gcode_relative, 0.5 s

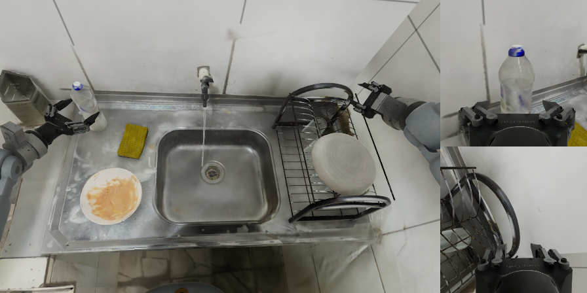R 641 -517 273, 80 -3 -60, 55 -38 75, 44. L 675 298 128, 83 -50 -24, -51 -86 0, 96. Camera 147 -1 864, 46 -14 -88, -6 -99 12

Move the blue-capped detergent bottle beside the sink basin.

T1 G91 G1 X0.0 Y0.0 Z0.0 A0.0 B0.0 C0.0 S43.5
T2 G91 G1 X7.8 Y-4.8 Z-2.0 A0.4 B-0.1 C-0.1 S45.2
